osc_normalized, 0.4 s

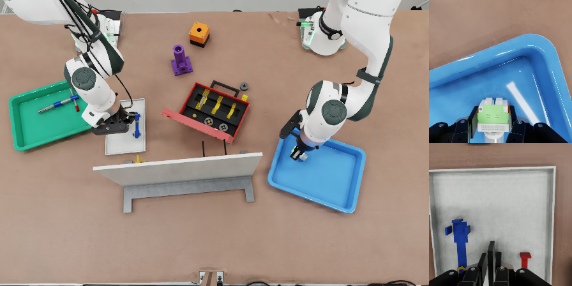R 410 -347 23, 0 0 -100, 11 -99 0, 16. L 529 349 20, 0 0 -100, -75 66 0, 44. Camera 850 35 1043, -33 -1 -94, 0 100 -1

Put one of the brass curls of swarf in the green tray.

[0.001, 0.003, 0.118, -0.008, 0.005, -0.008, 0.39, 0.002, 0.005, 0.110, -0.002, 0.003, 0.002, -0.20]
